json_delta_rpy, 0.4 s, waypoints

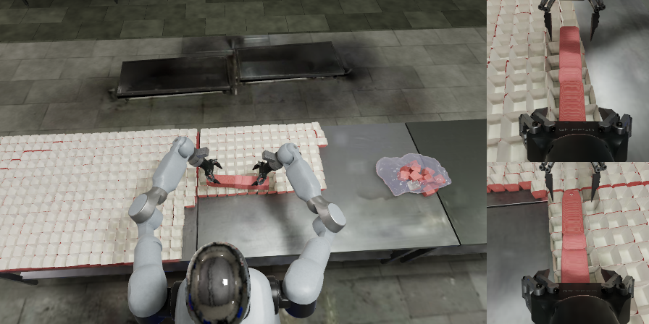R 612 -134 131, 7 54 -84, 99 -12 0, 91. L 629 31 132, -7 -55 -83, -99 12 0, 90. Camera -86 -46 1451, 52 -3 -86, -5 -100 0

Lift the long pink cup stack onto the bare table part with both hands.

{"right": {"position": {"x": 5.0, "y": 0.5, "z": -3.3}, "rotation": {"roll": -1.0, "pitch": 0.3, "yaw": 0.6}}, "left": {"position": {"x": 6.9, "y": 5.7, "z": -6.3}, "rotation": {"roll": 1.5, "pitch": 0.0, "yaw": 0.0}}}
